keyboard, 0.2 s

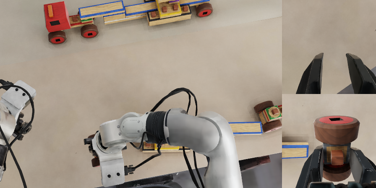R -99 835 136, -26 96 3, -95 -25 -21, 31. L -285 806 190, 9 99 14, 82 0 -57, 30. Camera 929, 0 95 32, 100 0 0

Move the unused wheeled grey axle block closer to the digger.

R> d14 f14 s5 q1 l2 x31 L> x1
